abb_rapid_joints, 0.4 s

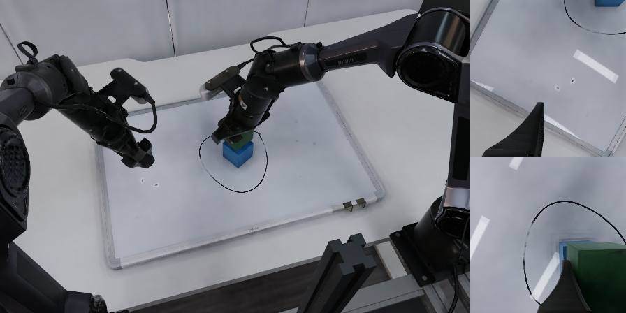R joints 43 112 -71 -16 36 28, 329 -35 107, 28 13 -95, 45 -90 1, 50. L joints -11 92 -56 -20 49 62, 303 184 174, 14 -30 -94, -88 -48 2, 98. Camera -193 132 774, 56 -17 -81, -30 -96 0
T_ROB_R: MoveAbsJ [43.3,112.1,-70.9,-16.1,36.2,28.4], vmax, fine, tool0;
T_ROB_R: g_MoveTo 50.1;
T_ROB_L: MoveAbsJ [-11.2,91.7,-56.5,-20.4,48.9,62.3], vmax, fine, tool0;
T_ROB_L: g_MoveTo 98.5;

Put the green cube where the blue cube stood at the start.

T_ROB_R: MoveAbsJ [40.5,100.9,-59.0,-16.8,35.1,30.7], vmax, fine, tool0;
T_ROB_R: g_MoveTo 34.6;
T_ROB_L: MoveAbsJ [-19.4,95.4,-58.6,-17.9,45.5,53.3], vmax, fine, tool0;
T_ROB_L: g_MoveTo 99.0;
